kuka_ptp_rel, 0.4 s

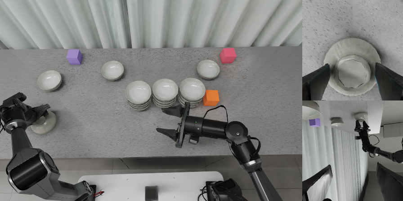R joints 18 61 -58 73 58 103, 214 -41 262, 27 92 -27, -95 30 6, 65. L joints 34 96 -78 -3 59 -4, 318 506 57, 25 17 -95, 57 -82 0, 67. Camera 0 5 850, 44 -2 -90, -3 -100 0

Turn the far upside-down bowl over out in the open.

R: PTP_REL {A1 0.65, A2 -0.53, A3 0.51, A4 1.72, A5 -1.82, A6 1.00}
R: GRIP(65.5)
L: PTP_REL {A1 0.05, A2 0.00, A3 0.00, A4 0.00, A5 0.00, A6 0.01}
